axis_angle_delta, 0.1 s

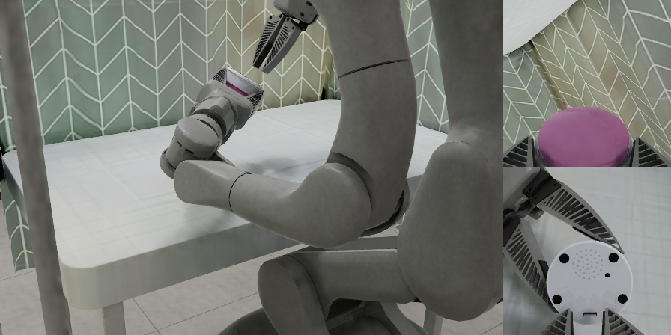R 470 -8 215, 13 49 -86, 98 7 18, 24. L 469 49 177, 68 -72 10, 60 63 50, 80. Camera -476 648 427, 78 -52 -36, -55 -83 1

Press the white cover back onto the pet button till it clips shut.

right position: 1.5 -1.9 1.6; rotation: -0.06 -1.00 -0.07 0.5; gripper: 1.0
left position: 0.3 0.3 -1.4; rotation: 0.89 -0.32 0.32 9.6; gripper: 4.0
